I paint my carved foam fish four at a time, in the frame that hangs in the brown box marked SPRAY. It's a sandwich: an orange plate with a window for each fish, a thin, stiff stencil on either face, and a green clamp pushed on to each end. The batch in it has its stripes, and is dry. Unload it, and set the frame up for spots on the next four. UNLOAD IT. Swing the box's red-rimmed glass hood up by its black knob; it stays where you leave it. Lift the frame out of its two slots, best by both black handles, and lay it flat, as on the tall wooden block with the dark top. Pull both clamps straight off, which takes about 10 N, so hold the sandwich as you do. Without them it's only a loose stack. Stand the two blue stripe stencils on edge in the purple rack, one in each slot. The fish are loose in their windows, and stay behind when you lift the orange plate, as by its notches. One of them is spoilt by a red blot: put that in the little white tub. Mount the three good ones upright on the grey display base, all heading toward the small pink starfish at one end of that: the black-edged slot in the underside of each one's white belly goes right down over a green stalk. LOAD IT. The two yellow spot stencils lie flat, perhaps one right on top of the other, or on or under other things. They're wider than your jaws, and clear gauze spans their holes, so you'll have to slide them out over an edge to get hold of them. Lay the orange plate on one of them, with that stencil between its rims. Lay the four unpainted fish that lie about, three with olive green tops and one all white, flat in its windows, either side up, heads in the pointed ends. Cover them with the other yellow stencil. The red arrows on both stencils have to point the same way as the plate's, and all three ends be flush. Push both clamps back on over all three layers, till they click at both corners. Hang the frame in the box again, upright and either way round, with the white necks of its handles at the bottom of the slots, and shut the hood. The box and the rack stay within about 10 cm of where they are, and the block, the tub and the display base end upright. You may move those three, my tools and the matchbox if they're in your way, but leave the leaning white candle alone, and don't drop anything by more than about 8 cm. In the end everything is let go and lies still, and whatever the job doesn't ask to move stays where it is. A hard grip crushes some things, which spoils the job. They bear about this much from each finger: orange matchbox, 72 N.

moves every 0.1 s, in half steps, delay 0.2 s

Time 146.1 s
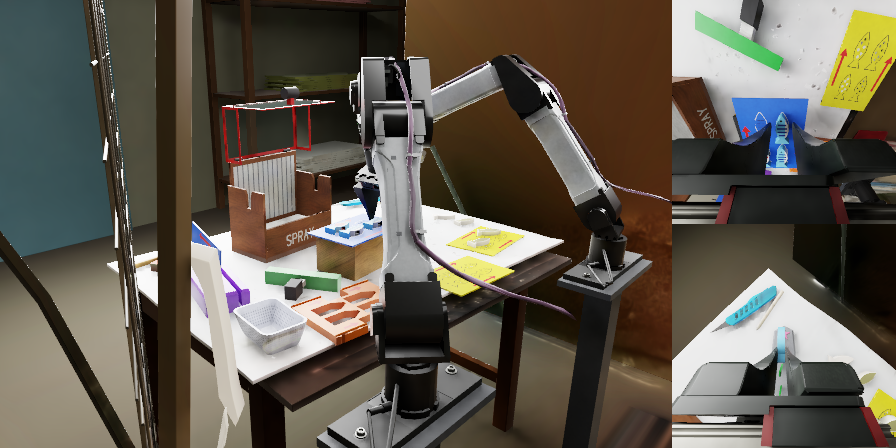C518 R539590597505557582600503492011 L523588510523594526574501433033

R501520498496500495490
R501524498496500495490
R501530498494500494490
R501534498495500492490
R503538499494500491490
R504544498494500491490
R503546499494500491490
R503548499494500491490
R502548497494500491490
R504548498494500491490
R504548498494500491490
R502548497494500491490
R501548498494500491490
R501540498494500491490
R501524498496500495490
R500500500
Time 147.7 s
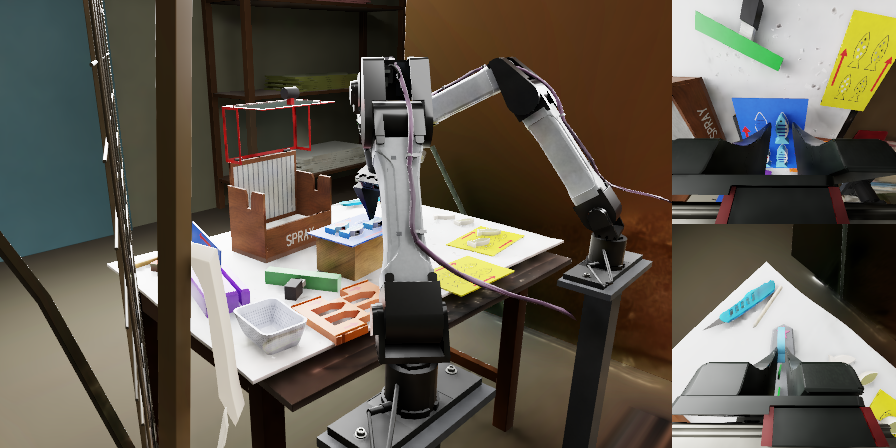C518 R539595597507559580600499492011 L523588510523594526574501433033

R500500500500500500490
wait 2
R500500500500500500518
R500500500500500500518
R500500500500500500515
hold
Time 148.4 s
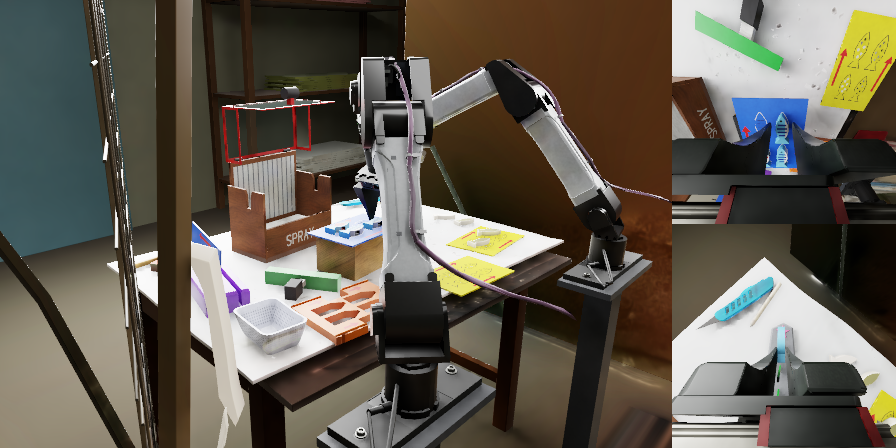C518 R539595597507559581600499492028 L523588510523594526574501433033

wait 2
R500494500
R500490500502500501500
R499476502502500504500
R499464502505500508500
R497452501506500509500
R496440502508500510500
R496434502509500513500
R496430502509500513500
R496434502509500513500
R498442503508500510500
